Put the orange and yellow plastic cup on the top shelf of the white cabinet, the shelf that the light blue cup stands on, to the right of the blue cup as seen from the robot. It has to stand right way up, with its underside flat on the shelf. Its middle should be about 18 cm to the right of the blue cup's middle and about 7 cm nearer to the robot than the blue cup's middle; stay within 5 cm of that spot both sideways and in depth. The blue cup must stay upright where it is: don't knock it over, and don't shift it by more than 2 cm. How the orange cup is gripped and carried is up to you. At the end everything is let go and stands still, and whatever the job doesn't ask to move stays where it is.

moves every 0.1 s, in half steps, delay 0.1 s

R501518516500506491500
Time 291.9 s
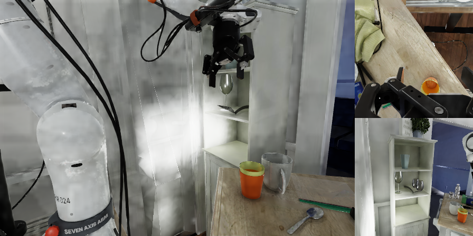C512 R528510374489593464439522576089e432443342

R499536531501512485500
R500564556501522471500
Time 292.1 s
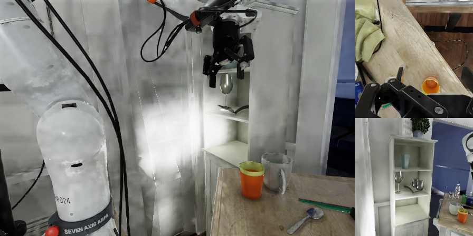C512 R529510375490593464440523576089e432443342

R496586572503530461500
R492604584503538452500
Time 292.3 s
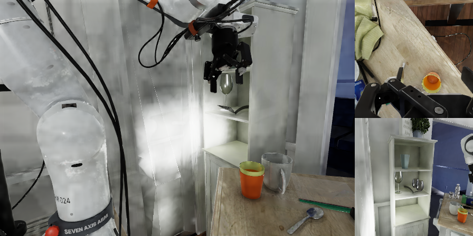C512 R530515380494593465445527579089e432443343

R489612585505542444500
R491612577505546439500
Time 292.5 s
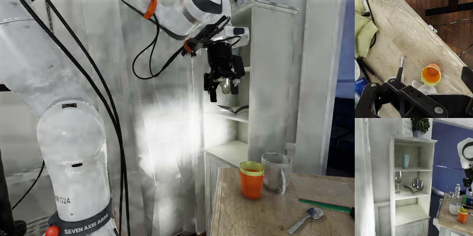C512 R530524387502594466457532584089e431443344

R497606566502546436500
R503600554502546436500
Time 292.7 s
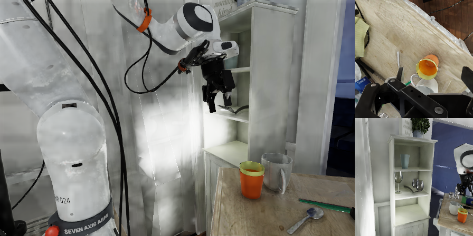C512 R530533395512593466471536589089e430443345

R510594546502546436500
R518592539504548437500
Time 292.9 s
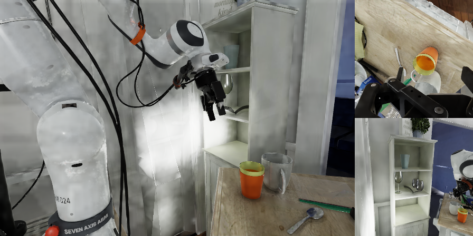C512 R529540400523591464488539591089e429443347

R523590534504548437500
R528586528505548439500
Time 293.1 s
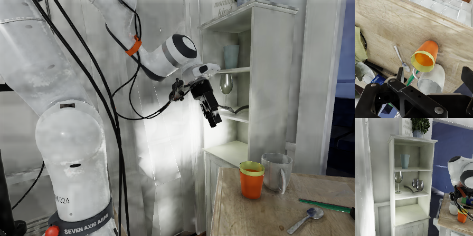C512 R529547403533586462505539592089e430443350

R530584525505546439500
R533578519506546440500
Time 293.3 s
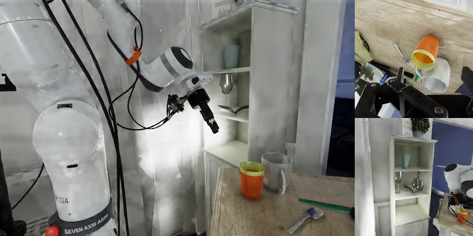C512 R531553405542580457522537590089e434443354

R535576516506546440500
R537570508506548440500
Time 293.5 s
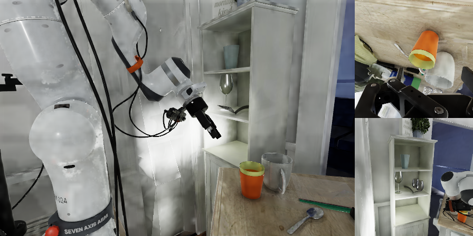C512 R532559406549574453537531588089e440443358

R541562503505548439500
R542550502506544445500
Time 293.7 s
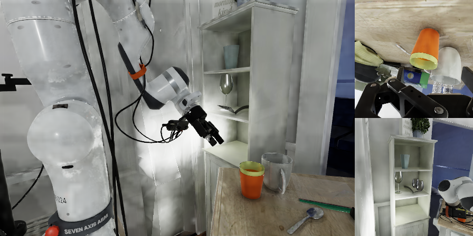C512 R533564405554566448551523583089e447444362

R543544500505540451500
R537534499503534459500
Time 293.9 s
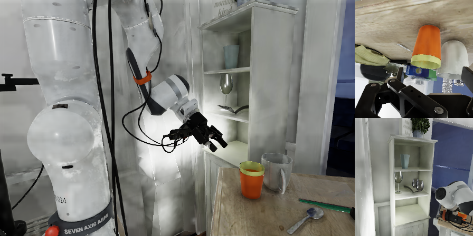C512 R536568404557559443563513577089e455446366

R531524501502528465500
R522512505500518478500
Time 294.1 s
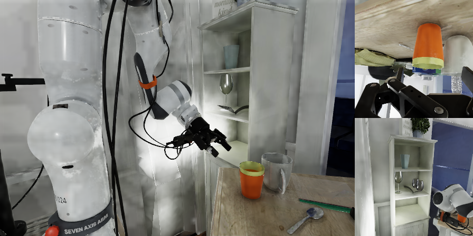C512 R538571403557554439570506571089e462448369

R517504507500510487500
R514494507500504491500
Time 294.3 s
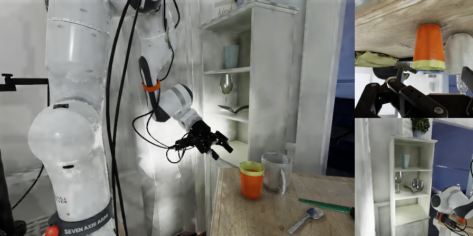C512 R538573403557552437573502568089e466450370

R513490505499502493500
R512488504497502494500
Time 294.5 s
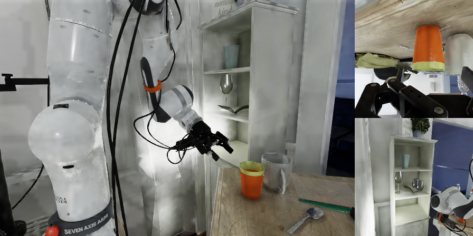C512 R539574404557552436574501567089e467451371

R512488504497502494500
R509494505
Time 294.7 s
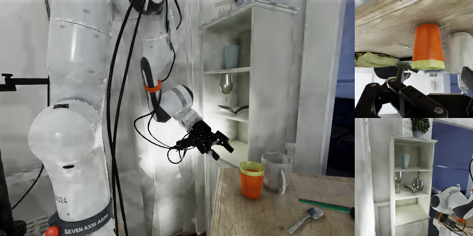C512 R539573404557551436574501567089e468451371

R505500503
R504502500
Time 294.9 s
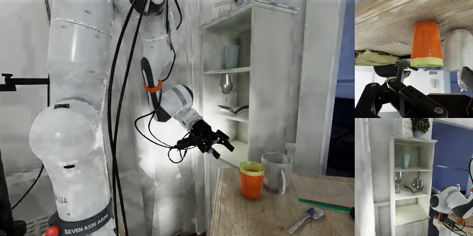C512 R540572404558550435574500567089e468451371

hold
hold
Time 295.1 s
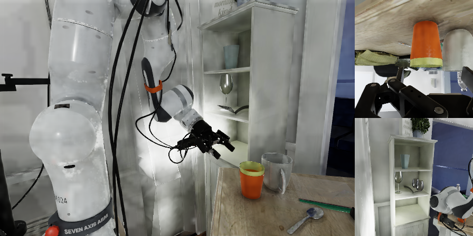C512 R540572404558550435575500567089e468451372

hold
hold
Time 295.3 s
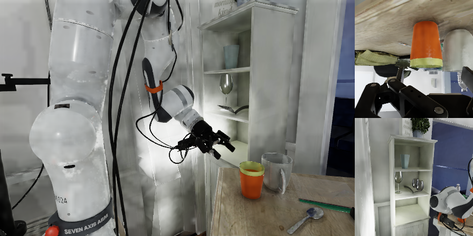C512 R540573404558550435575500566089e469451372

hold
R507508486500494500500
R516518470500488500500
R530534450502478501500
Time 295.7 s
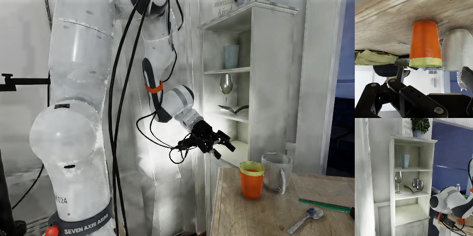C512 R541572404559549435574500567089e469452372

R538550436503470504500
R539552430503474504500
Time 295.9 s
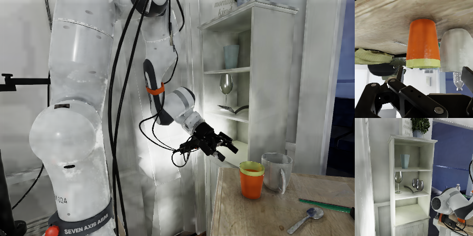C512 R544575402563548438570500571089e470452371

R535544433503480504500
R528534447504486505500
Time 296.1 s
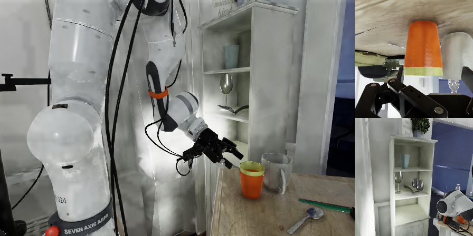C512 R549579397566547442565501576089e471452370

R520528461504492505500
R515524472505494503500
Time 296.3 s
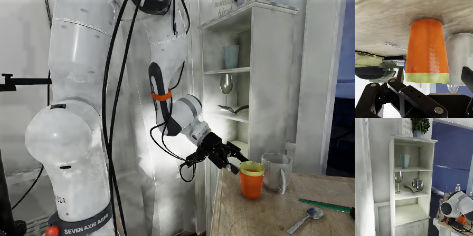C512 R552581393568547444563501578089e472452369

R511524479507496504500
R508526481506498505500
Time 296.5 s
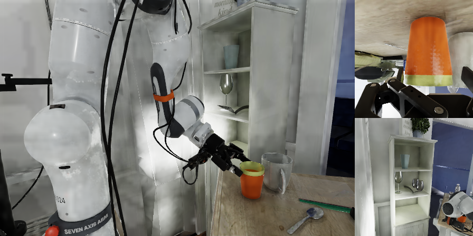C512 R554581391569547445562501578089e473452368

R503524481506498505500
R504524484506498505500
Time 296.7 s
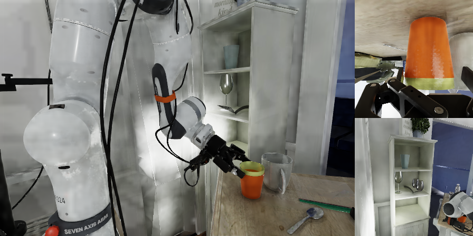C512 R555582390569547445562500578089e474452368

R504524484506498505500
R506524485504500505500
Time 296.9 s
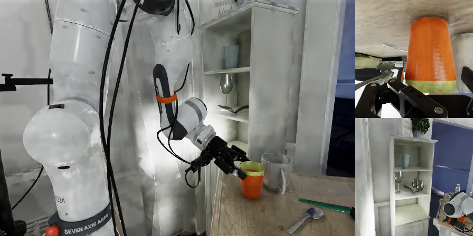C512 R556583389569547445562500579089e474453368

R503522486504500505500
R500518491506500505500
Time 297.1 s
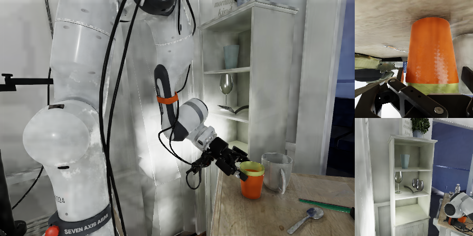C512 R556584388569547445562500579089e475453368

R500514496506498505500
R499512497506498505500
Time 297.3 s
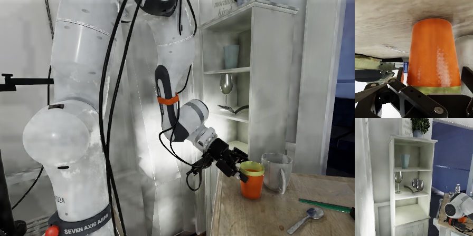C512 R556585388569547445562500578089e475453368

R499512497506498505500
R497512496506500505500
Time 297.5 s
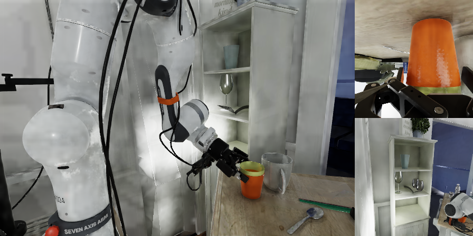C512 R557585388569547445562500579089e475453368

R497508496
R497504496
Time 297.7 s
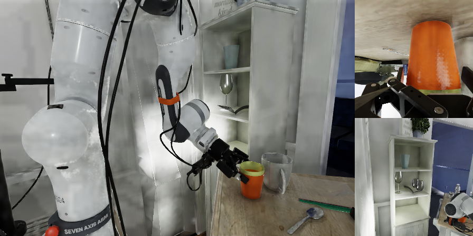C512 R557586388569549446562500578089e476453367

R496500500
R496498500
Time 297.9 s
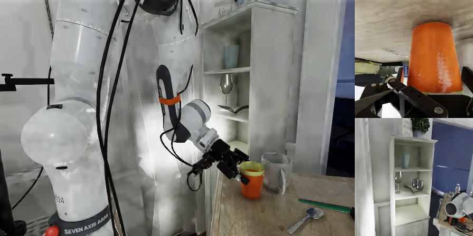C512 R557586387568550446562499578089e476453367

R496498500
R496496500
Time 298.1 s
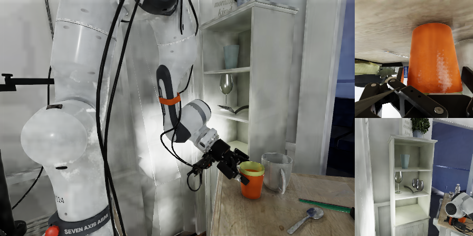C512 R557586387568550447562499578089e476453367

R496496500
R496496498
R497496496
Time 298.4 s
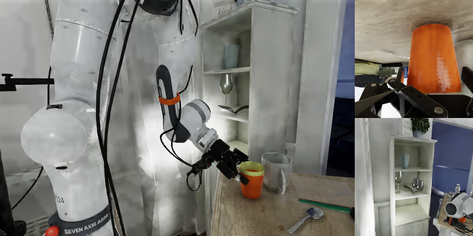C512 R556587388568550447562500579089e476453367

R499496497
R501494498
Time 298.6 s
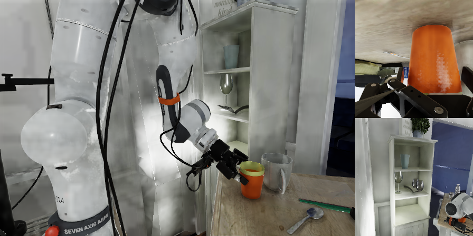C512 R556587388568551447562500579089e476453367

R501494498
R501494498
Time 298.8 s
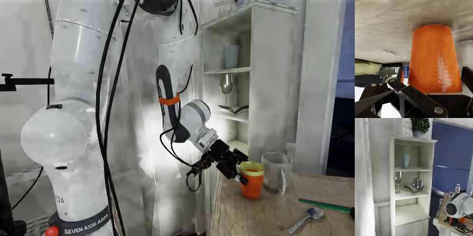C512 R556587388568550447562500579089e476453367

hold
hold
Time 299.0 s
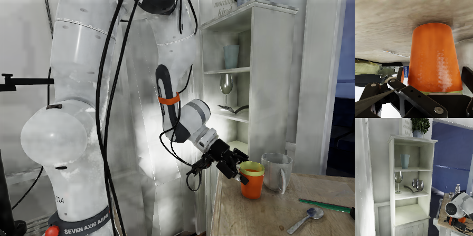C512 R556586387568550447562499579089e475453367

hold
hold
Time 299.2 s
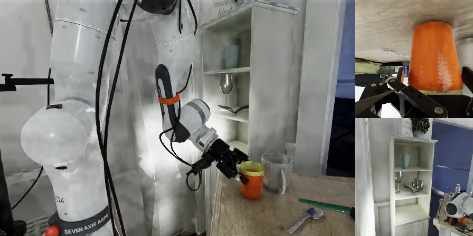C512 R556586387568550447562499579089e475453367

hold
R500502500497500501460
R500502500497500501460
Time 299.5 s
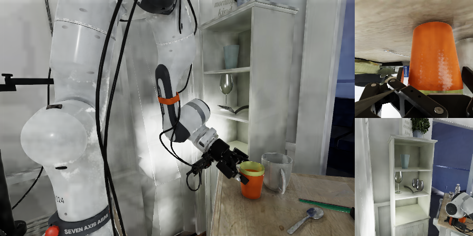C512 R556586387568550447562499579088e475453367

R500502500497500501460
R500502500497500501460
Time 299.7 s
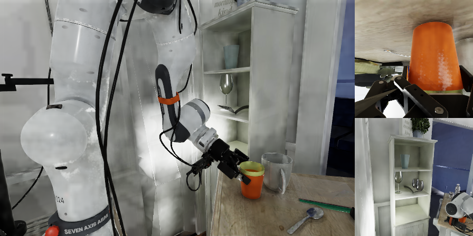C512 R556586387568550447562499579076e475453367

R500502500497500501460
R500502500497500501460
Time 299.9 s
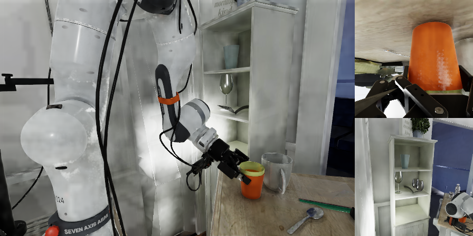C512 R556586387568550447562500579074e475453367

R500502500500500500460
hold
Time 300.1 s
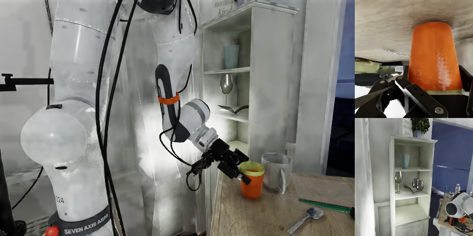C512 R556586387568550447562500579074e475453367

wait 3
R500486500
R499470502
R498438504500498500490
R497408505
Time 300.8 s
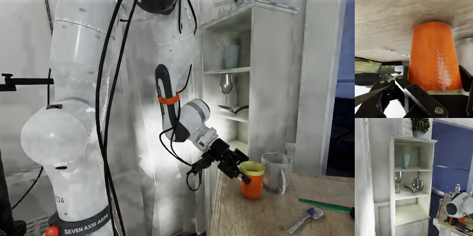C512 R556585387568550447561500579074e474452366

R494372512500490500490
R488348519503482499490
